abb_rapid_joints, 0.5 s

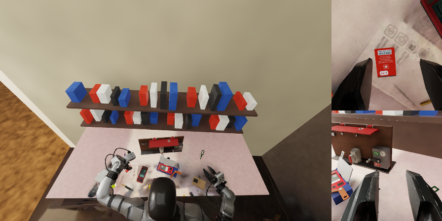R joints 18 -42 -51 -23 55 27 54, 237 -265 182, 84 54 -7, 54 -84 -1, 29. L joints -50 88 -34 -5 -24 57 -69, 272 268 66, 19 -25 -95, -77 -64 2, 53. Camera -69 12 1021, 70 1 -72, 4 -100 3
T_ROB_R: MoveAbsJ [18.3,-41.7,-50.8,-22.6,55.5,27.4,53.8], vmax, fine, tool0;
T_ROB_R: g_MoveTo 29.4;
T_ROB_L: MoveAbsJ [-50.3,88.0,-33.7,-4.9,-24.0,57.0,-69.3], vmax, fine, tool0;
T_ROB_L: g_MoveTo 52.9;

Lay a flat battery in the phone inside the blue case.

T_ROB_R: g_MoveTo 30.7;
T_ROB_L: MoveAbsJ [-49.3,89.3,-34.3,-2.8,-23.4,56.9,-69.3], vmax, fine, tool0;
T_ROB_L: g_MoveTo 52.4;
